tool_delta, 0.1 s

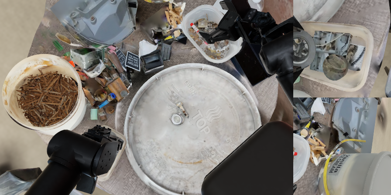R 182 1035 491, -64 62 45, 58 1 81, 107. L -116 1131 143, 7 97 24, -95 0 30, 57. Camera 1202, 0 97 23, 100 0 0

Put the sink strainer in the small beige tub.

L501502503500501500487
